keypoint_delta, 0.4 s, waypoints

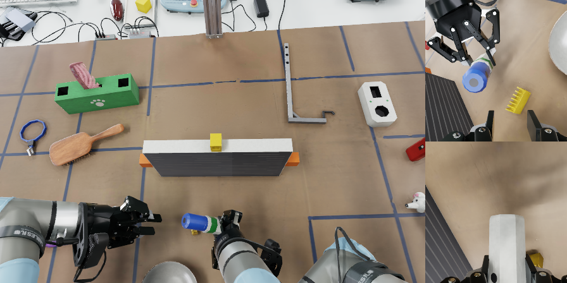R -24 721 84, -23 87 44, -34 36 -87, 39. L -182 669 84, 75 66 4, -50 60 -62, 39. Camera 813, -5 91 41, 100 6 0

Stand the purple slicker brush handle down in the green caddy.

R566386570515538426523499503 L348526479500499490475523530
